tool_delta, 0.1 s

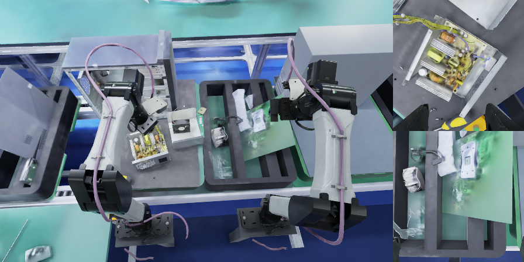R 287 579 408, -4 88 47, 100 3 5, 90. L -182 658 404, 5 98 19, 75 9 -66, 42. Camera 1001, 0 86 50, 100 0 0

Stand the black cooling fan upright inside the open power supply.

L526514528494486546499
